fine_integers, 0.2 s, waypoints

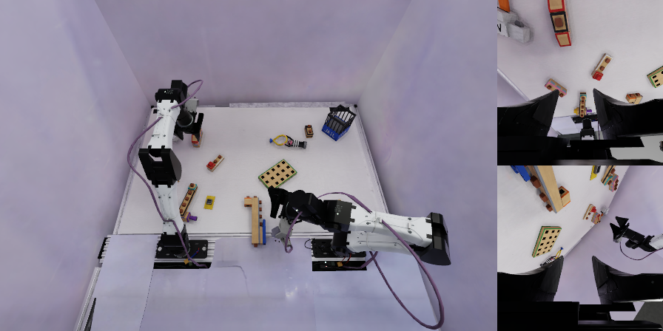R 159 -59 176, 45 65 -61, 0 68 73, 61. L 437 294 166, 23 -6 -97, -15 -99 3, 70. Camera -178 27 953, 51 1 -86, 0 -100 -2
15939,-5877,17595,2602,24815,10809,6139,43657,29361,16585,30682,-2225,3587,7006

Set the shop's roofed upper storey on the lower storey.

15934,-5901,17573,2598,24807,10808,6188,46789,30710,15621,31001,-1630,4263,7042
